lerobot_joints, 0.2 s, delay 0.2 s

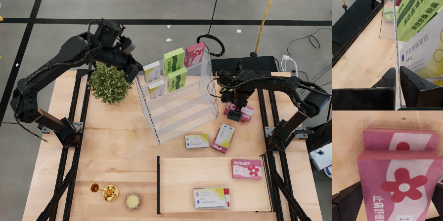R joints -42 95 51 -54 3 -18, 157 -303 36, -7 -16 -98, 92 -40 0, 68. L joints 41 84 92 -55 19 -1, 195 126 323, 15 -71 -69, -86 -44 27, 3. Camera -291 17 1058, 39 2 -92, 2 -100 -1
{"right_j1.pos": -41.6, "right_j2.pos": 94.9, "right_j3.pos": 50.9, "right_j4.pos": -54.4, "right_j5.pos": 3.1, "right_j6.pos": -18.5, "right_grip.pos": 85, "left_j1.pos": 40.8, "left_j2.pos": 84.5, "left_j3.pos": 92.1, "left_j4.pos": -55.0, "left_j5.pos": 19.4, "left_j6.pos": -1.2, "left_grip.pos": 4}

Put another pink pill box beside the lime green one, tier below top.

{"right_j1.pos": -41.3, "right_j2.pos": 88.0, "right_j3.pos": 54.9, "right_j4.pos": -61.4, "right_j5.pos": 3.0, "right_j6.pos": -17.0, "right_grip.pos": 77, "left_j1.pos": 40.8, "left_j2.pos": 84.5, "left_j3.pos": 92.1, "left_j4.pos": -55.0, "left_j5.pos": 19.4, "left_j6.pos": -1.2, "left_grip.pos": 0}
